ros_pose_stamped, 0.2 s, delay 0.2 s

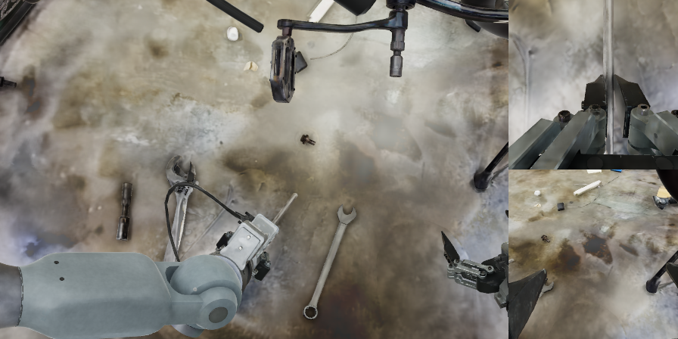R 299 -314 241, 78 25 -57, 30 -95 0, 101. L 290 1 52, 34 -25 -91, -60 -80 -1, 9. Camera 136 9 1332, 21 0 -98, 1 -100 0
right_pose: {position: {x: 0.2987, y: -0.3145, z: 0.2412}, orientation: {x: -0.876, y: -0.137, z: -0.457, w: 0.070}}
right_gripper: {position: 0.1014}
left_pose: {position: {x: 0.2895, y: 0.0015, z: 0.0517}, orientation: {x: 0.926, y: -0.311, z: 0.205, w: 0.064}}
left_gripper: {position: 0.0087}

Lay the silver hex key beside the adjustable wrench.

left_pose: {position: {x: 0.3039, y: 0.0173, z: 0.0487}, orientation: {x: 0.961, y: -0.171, z: 0.213, w: 0.036}}
left_gripper: {position: 0.0000}
